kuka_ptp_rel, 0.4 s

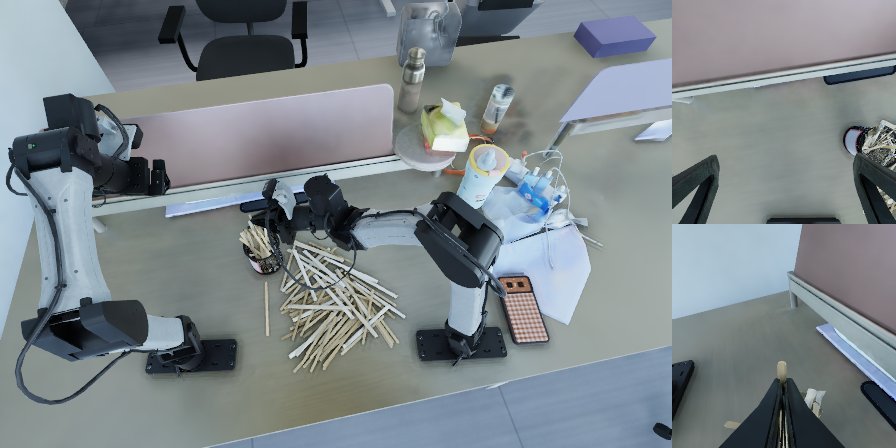R joints 52 105 58 32 -29 0, 254 145 187, 15 97 -21, 98 -17 -11, 5. L joints 13 76 98 -84 6 12, 271 355 312, 47 1 -88, -1 -100 -1, 98. Camera -200 -24 896, 52 -1 -85, -4 -100 -1

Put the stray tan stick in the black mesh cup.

R: PTP_REL {A1 0.10, A2 1.61, A3 -2.94, A4 4.39, A5 0.23, A6 0.03}
R: GRIP(0.0)
L: GRIP(98.2)
